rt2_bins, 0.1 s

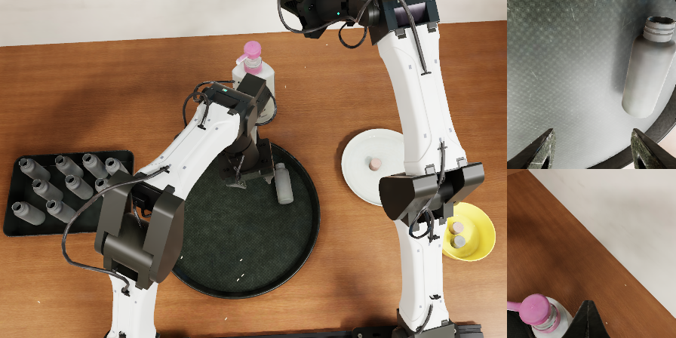R 550 -51 330, 52 69 -51, 80 -61 -1, 0. L 325 16 80, -19 -22 -96, 10 -97 20, 49. Camera 24 20 891, 37 0 -93, -5 -100 -2

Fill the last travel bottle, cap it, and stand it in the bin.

0 128 128 128 128 128 128 254 129 120 125 133 135 126 120
